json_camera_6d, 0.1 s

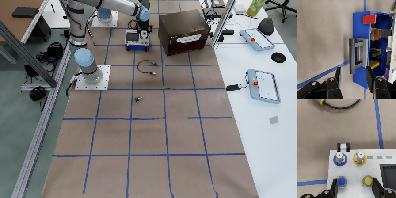R -37 -537 1332, -2 67 74, -100 -7 3, 56. L -87 -692 1428, -4 96 27, -5 27 -96, 43. Camera 1006, 0 -49 -87
{"right": {"position": [-0.037, -0.537, 1.332], "rotation": [-0.069, 0.740, -0.669, -0.997, -0.066, 0.029], "gripper": 0.056}, "left": {"position": [-0.087, -0.692, 1.428], "rotation": [0.998, 0.052, -0.038, -0.051, 0.270, -0.962], "gripper": 0.043}}

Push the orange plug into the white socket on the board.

{"right": {"position": [-0.037, -0.536, 1.340], "rotation": [-0.067, 0.661, -0.748, -0.997, -0.067, 0.030], "gripper": 0.016}, "left": {"position": [-0.087, -0.692, 1.428], "rotation": [0.998, 0.053, -0.038, -0.051, 0.270, -0.961], "gripper": 0.042}}
